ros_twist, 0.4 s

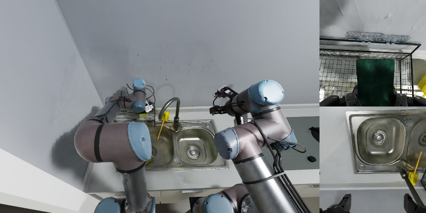R 368 -306 417, 48 -1 -88, 3 100 0, 88. L 631 122 132, 14 1 -99, 5 -100 0, 52. Camera -62 7 957, 67 -1 -75, -2 -100 -1

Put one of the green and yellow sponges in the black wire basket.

right_twist: {linear: {x: 0.000, y: 0.000, z: 0.000}, angular: {x: 0.00, y: 0.00, z: 0.00}}
right_gripper: {position: 0.088}
left_twist: {linear: {x: -0.004, y: -0.002, z: -0.161}, angular: {x: -0.02, y: 0.01, z: -0.02}}
left_gripper: {position: 0.012}
